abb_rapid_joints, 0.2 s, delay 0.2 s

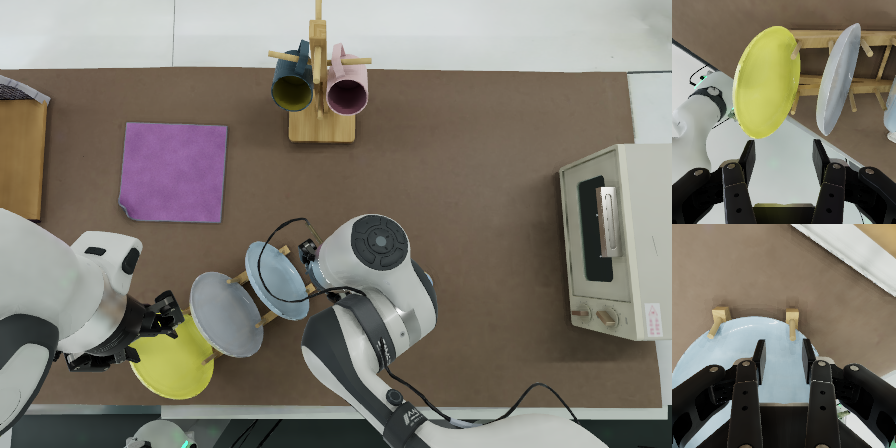R joints 17 10 22 -115 16 126 85, 424 14 118, -15 24 -96, -82 -58 -1, 36. L joints -6 -17 -15 -112 -11 75 -52, 336 246 306, -38 -1 -92, 53 -82 -21, 56. Camera 450 -19 875, 11 -1 -99, 0 -100 1
T_ROB_R: MoveAbsJ [16.6,9.8,22.4,-114.7,16.2,126.0,85.5], vmax, fine, tool0;
T_ROB_R: g_MoveTo 35.9;
T_ROB_L: MoveAbsJ [-6.3,-16.7,-15.1,-112.2,-11.3,75.3,-51.7], vmax, fine, tool0;
T_ROB_L: g_MoveTo 55.9;

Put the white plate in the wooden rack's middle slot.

T_ROB_R: MoveAbsJ [15.9,7.5,22.4,-114.8,18.6,122.8,85.5], vmax, fine, tool0;
T_ROB_R: g_MoveTo 36.1;
T_ROB_L: MoveAbsJ [-6.2,-16.8,-15.3,-113.1,-11.4,75.7,-51.8], vmax, fine, tool0;
T_ROB_L: g_MoveTo 55.7;
